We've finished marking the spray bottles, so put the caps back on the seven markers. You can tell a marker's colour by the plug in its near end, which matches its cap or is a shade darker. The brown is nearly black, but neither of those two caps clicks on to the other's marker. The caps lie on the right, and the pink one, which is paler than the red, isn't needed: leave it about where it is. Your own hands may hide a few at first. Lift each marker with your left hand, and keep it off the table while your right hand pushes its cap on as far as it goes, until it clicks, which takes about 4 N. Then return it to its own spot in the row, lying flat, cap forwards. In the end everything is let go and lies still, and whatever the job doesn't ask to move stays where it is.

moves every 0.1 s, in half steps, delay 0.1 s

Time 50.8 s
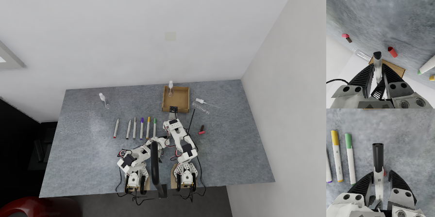C562 R501711332491596526599511493023 L497712320553562558416547527011

R506444528510504503500 L466516511497496525490
R504462522510488498500 L442508533499488532490
R502482516508470493500 L427500549501484538490
R500492513507446485500 L417498546498484539490
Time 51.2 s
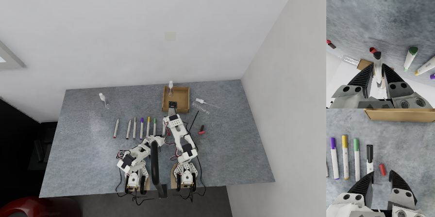C562 R501704334491596526600509501024 L488715324537571559407530522011

R501492515507428480500 L412502538493486537490
R501494515506414476500 L408502528487486535490
R499494513506404476500 L407502520485488534490
R496496512507402478500 L406502512483490530490
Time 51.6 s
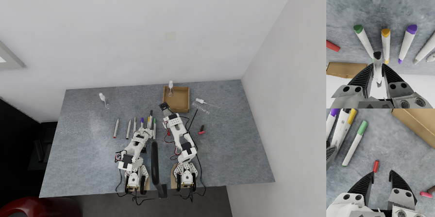C562 R501705334493598521583494556024 L469714332512580559401505512011

R495498510507402480500 L405504504480490527490
R495500508506402481500 L405506493479492523490
R495502508504400481500 L405506487477492519490
R495506508504400483500 L414512477475494514490
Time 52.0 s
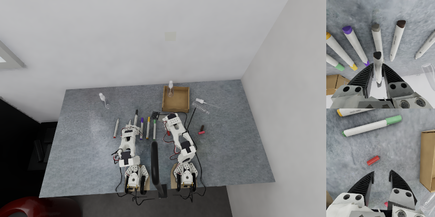C562 R499707334495599515519486597024 L449714333492587549401487507011

R493508509505400485500 L421514472476496511490
R494512507503400486500 L443514474481496505490
R494514502501400487500 L462512480486496503490
R496516501500400489500 L484522487492500501490
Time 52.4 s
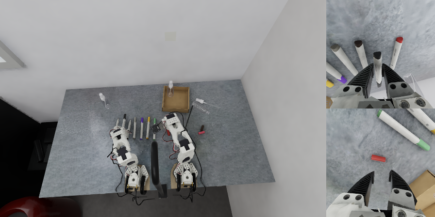C562 R498711332498600508443492582024 L435716329484591537402480505011

R497516503502400493500 L497534493
R497518503500400494500 L503532497
R499518503500400494500 L505528492
R498512507502418499500 L505518492
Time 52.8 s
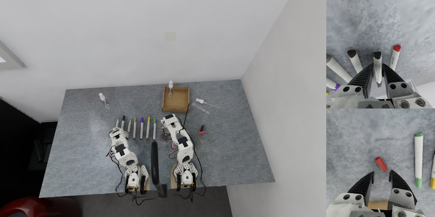C562 R497716330500600502402500519024 L433720328483592536402480505011

R498506511504434500500 L505514492
R497502516507456502500 L504508494497500499514
R499498515508476503500 L503506492497500499509
R499494515508490503500 L508500493497500497507
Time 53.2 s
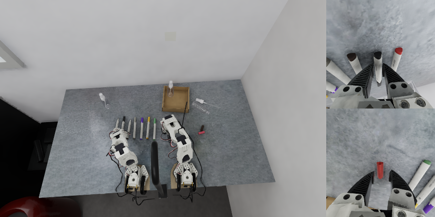C562 R497719328502600498403501475024 L433722328483592536402480506016

R498492518508498503500 L513494495
R498492518508500503500 L509476501499500498505
R500494517508502503500 L506466500499500498505
R500494517508502503500 L489474500499502503500
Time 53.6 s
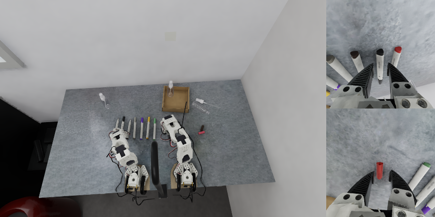C562 R497719328502600498404501472024 L434719327484592535402481505022

R500492517508502503500 L475486501498502505500
R500494513505502502500 L468496501500500506500
R501496508 L467500502504500509500
R500498506 L471506502501500508500
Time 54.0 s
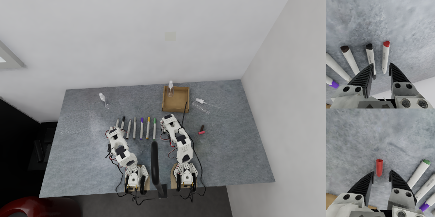C562 R496718329501600500404501472024 L429716328480591536403477506024

L475508501500500506500
L485506501
L496502500
hold
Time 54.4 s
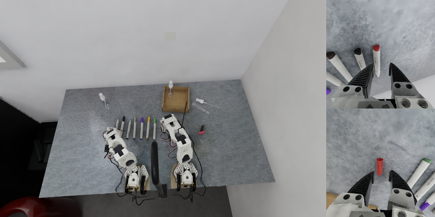C562 R496718329501600501404501472024 L425717328477590536404474506024

hold
R504514499 L502516499
R508530499 L504532499497500499500
R507530495 L506536493494500496500
R505526490 L506530493
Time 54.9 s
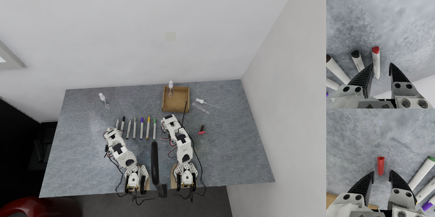C562 R496721331500600504404501472024 L425720329477590537404473505024

R497514493497500499476 L502516495497500499476
R492504495497500499476 L500506494497500499476
R494502496497500499486 L500504496497500499486
R498502494497500499491 L500504496497500499490
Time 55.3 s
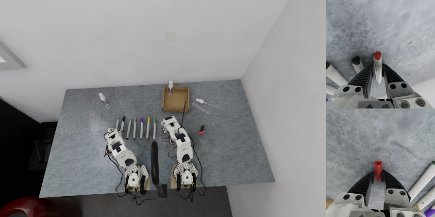C562 R497723330500600503404501472010 L425722328477590537404473506011

R499490492497500499491 L501488497497500499490
R498474490496500500490 L499472498500500500490
R498480494 L520466507503500497490
R496492500 L541466517506502493490
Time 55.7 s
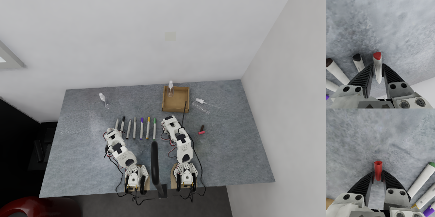C562 R497721329501600501404501473010 L425719328477590536404473505011

R498476501500504500490 L580476532517506489490
R501456504503506501490 L607486541524508484490
R500456523510512505490 L624498528522512479490
R499466537513520506490 L623500515522512474490
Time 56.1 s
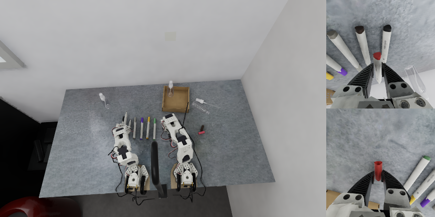C562 R496716331500600503403501475010 L441714335485586549402481504011

R501474547518524508490 L625504498517512470490
R502478551521524509490 L625504487515514466490
R505478552521526509490 L622504471510516464490
R505478552519524510490 L619506457507518461490
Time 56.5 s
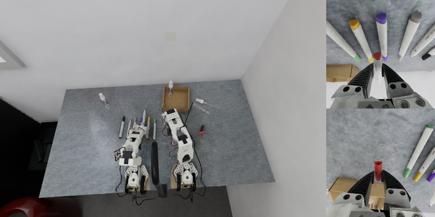C562 R497710340495599516401497490010 L466714335508579561401502510011

R507480547519524510490 L614506444502518459490
R508478544521526511490 L607506432495520457490
R501490515512516508490 L582506435493518464490
R494504485503504503490 L561506441491516471490
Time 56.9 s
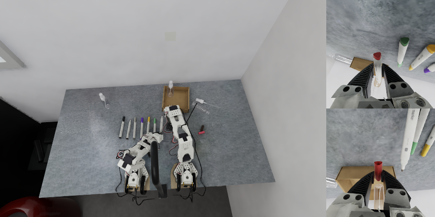C562 R498706349492595530401490506010 L488714325537571560407531521011

R494506479 L539506455491512482490
R496504484 L523504470494508489490
R497502493 L511502483496504495490
R498500494 L503502492
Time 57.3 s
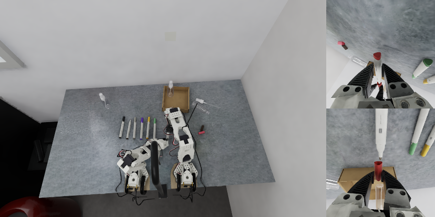C562 R498707347492595531401489507010 L496715318549568554413543525011

R497500497 L502502493
R497500497 L500504494
R497500497 L502502493
R497500497 L500504494
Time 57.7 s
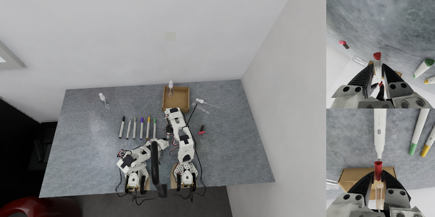C562 R498707347492595531401489507010 L496715318550567554414544525011

L500504496
hold
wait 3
R499496498503502501490
R500494494505502502490
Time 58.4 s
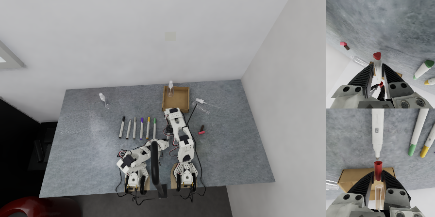C562 R498707346492595531401489508010 L496715317550568554414544526011

R500494494
R500496494504500500490
R500498494
R498502490
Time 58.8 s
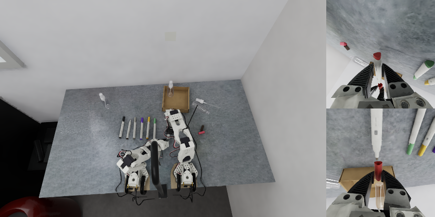C562 R498706345490593535401487508010 L496715317551568554414544526011

R498504484503500501490
R499506481505500502490
R500508477501500502490 L499498503502500499490
R500512472496498500490 L498494507504498499490
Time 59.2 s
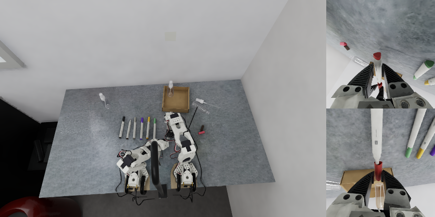C562 R497706342489592538401485507010 L496715317551568554414544526011

R498514473 L499494509
R496516472 L500496506
R495520470493496498490 L500496506
R495524465491496499490 L501492508
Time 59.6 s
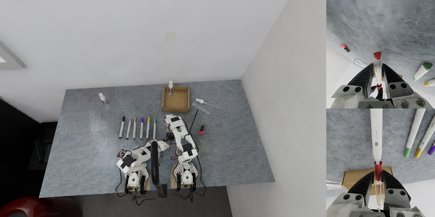C562 R497706341487590542402482507010 L496716316550569552414543526011

R497526463490496497490 L502490510505496496490
R499524470493498498490 L502490512505496496490
R500520478493500498490 L502490510
R501518480490498497490 L501492508
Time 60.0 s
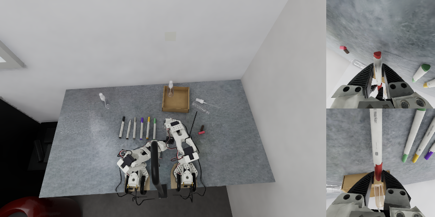C562 R496708337485589543402481506010 L495716316550570551413543526011

R502516482488498496490 L501492508
R500516483488498496490 L503492507
R501516485490498495490 L502494506
R502516482490498495490 L502494506
R501514485490498495490 L502494506
R501512487490498497490 L501496504
R502510489492498497490 L501496504
R504500500492498495514 L501496504
R509490512491498493514 L501496504
